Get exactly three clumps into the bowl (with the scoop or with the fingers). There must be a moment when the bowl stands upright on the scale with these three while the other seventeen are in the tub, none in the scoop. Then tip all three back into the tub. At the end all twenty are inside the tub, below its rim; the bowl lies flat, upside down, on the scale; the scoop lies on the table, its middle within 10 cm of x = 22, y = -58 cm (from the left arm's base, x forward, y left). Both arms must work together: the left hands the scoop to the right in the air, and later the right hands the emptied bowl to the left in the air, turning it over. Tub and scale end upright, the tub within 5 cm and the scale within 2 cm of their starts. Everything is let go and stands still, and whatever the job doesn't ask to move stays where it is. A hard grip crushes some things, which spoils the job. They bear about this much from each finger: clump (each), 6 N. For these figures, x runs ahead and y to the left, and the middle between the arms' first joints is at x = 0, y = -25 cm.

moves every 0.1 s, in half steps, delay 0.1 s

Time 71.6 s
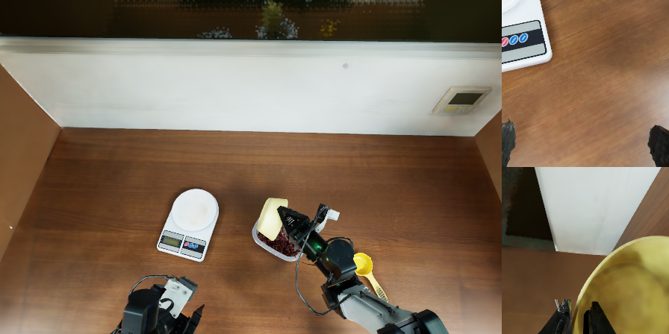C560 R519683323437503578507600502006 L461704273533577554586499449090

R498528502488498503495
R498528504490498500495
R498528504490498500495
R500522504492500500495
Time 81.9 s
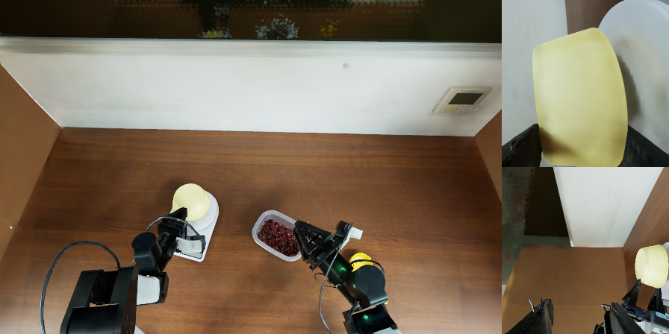C560 R527671308437500578499600499030 L451715333529533590491594468052

L503510490498504498490
L502502496
L500500498500500500504
hold
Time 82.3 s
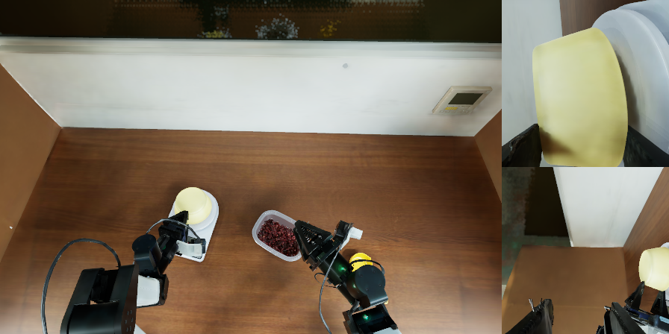C560 R527671308437500578499600499030 L451717332531534589491594467052

L500500500500500500490
hold
L498498502500500500504
L498498500500500500514
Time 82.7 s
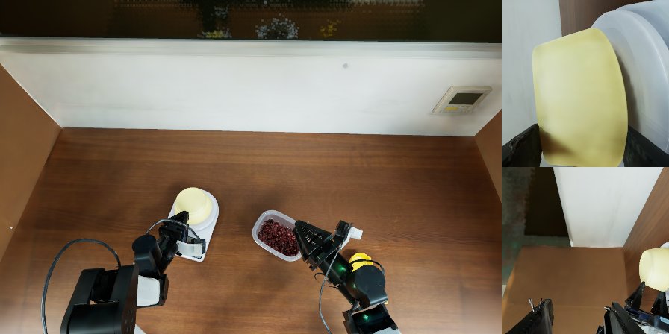C560 R527671308437500578499600499030 L451717331531534589491594467052

L498498502500500500509
hold
hold
hold
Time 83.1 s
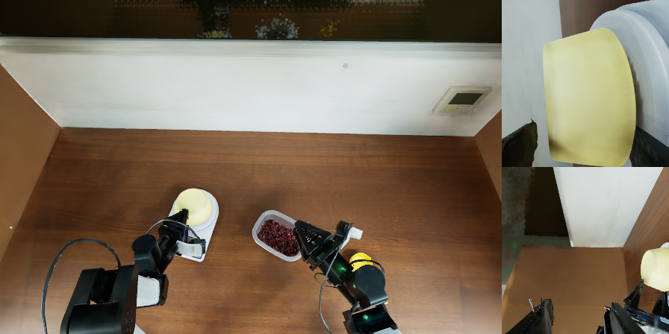C560 R527671308437500578499600499030 L451717331531534589491594467061

hold
hold
L498482500506500502500
L498466500512500501500
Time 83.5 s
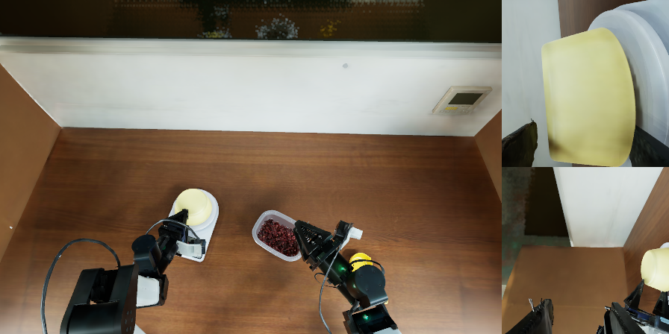C560 R527671308437500578499600499030 L451717331531535589492594466061

L493466486512500501500
L491478470508500500500
L490490458
L492492454
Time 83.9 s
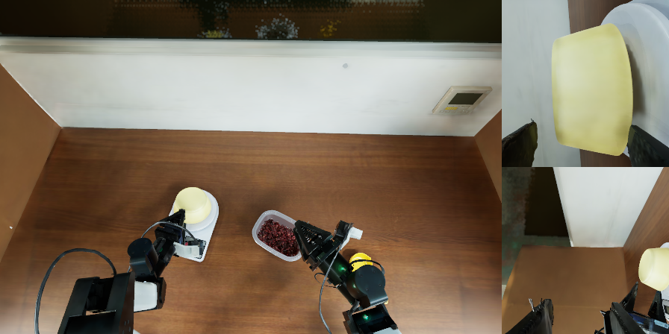C560 R527671308437500578499600499030 L449713329530531590492595470061

L492478454496502502500
L492466452488502505500
L492438456488502509500
L490422466489502513500
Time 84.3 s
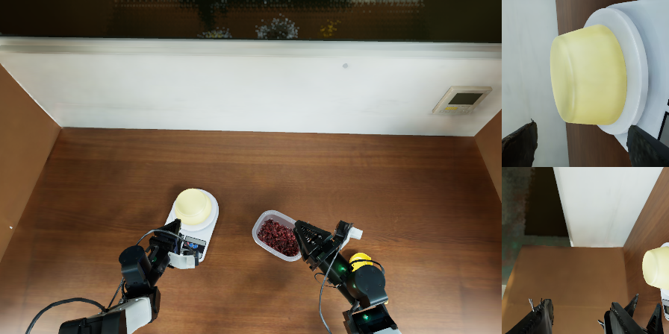C560 R527671308437500578499600499030 L447713320530540586492591460061

L487412485495504514500
L486410497499502514500
L490440502502502510500
L494464506506502508500
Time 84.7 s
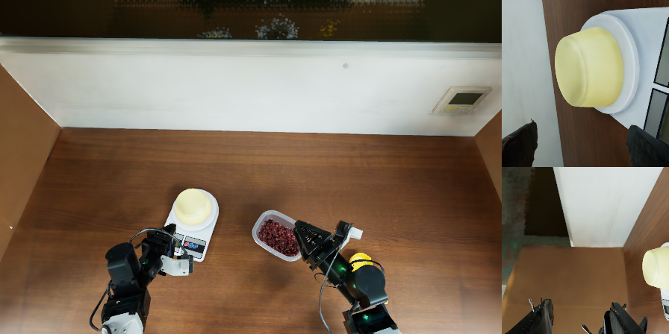C560 R527671308437500578499600499030 L446703315529550581488586451061

L494482508504500506500
L498488506
L496486506
L496484508
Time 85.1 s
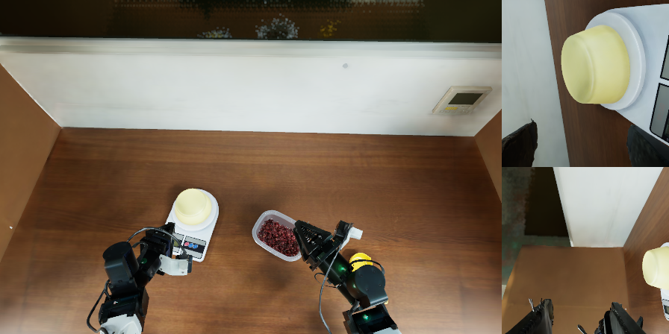C560 R527671308437500578499600499030 L446701315529550581486586452061

L496488506
L498492504
hold
hold
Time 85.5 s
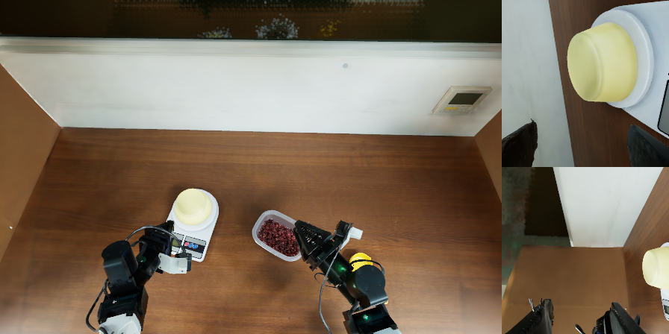C560 R527671308437500578499600499030 L446699315528549582485587453061

hold
hold
hold
hold
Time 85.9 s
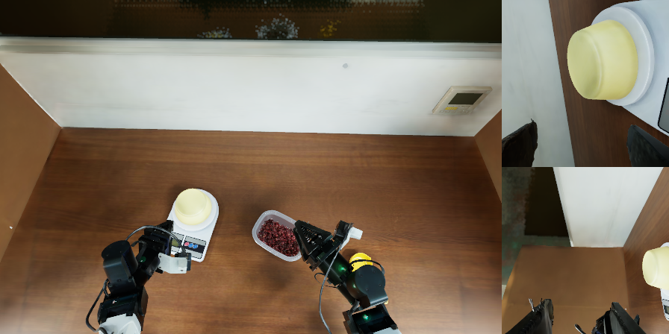C560 R527671308437500578499600499030 L445699315527550582485587453061

hold
hold
hold
hold
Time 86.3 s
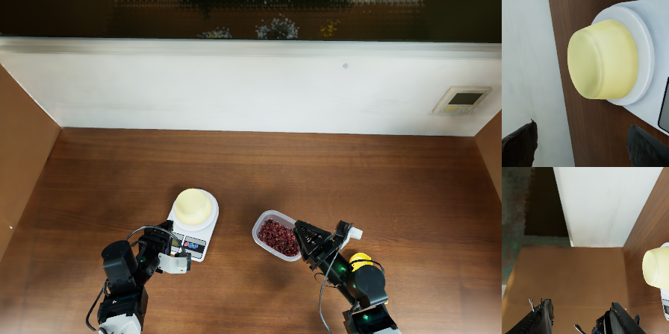C560 R527671308437500578499600499030 L445699315527550583485587453061

hold
hold
hold
hold
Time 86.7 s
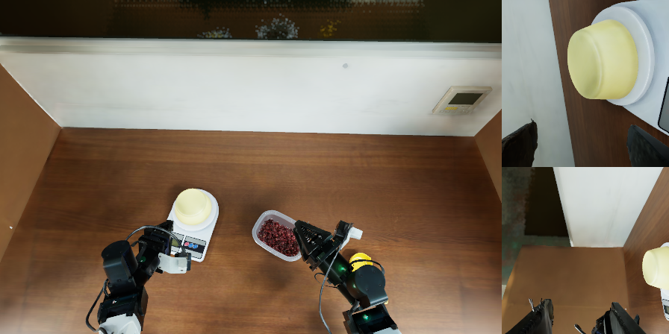C560 R527671308437500578499600499030 L445699315527550583485587453061

hold
hold
hold
hold
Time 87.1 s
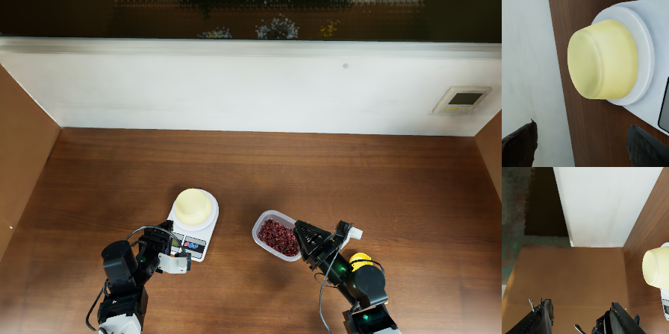C560 R527671308437500578499600499030 L445699315527550583485587453061

done
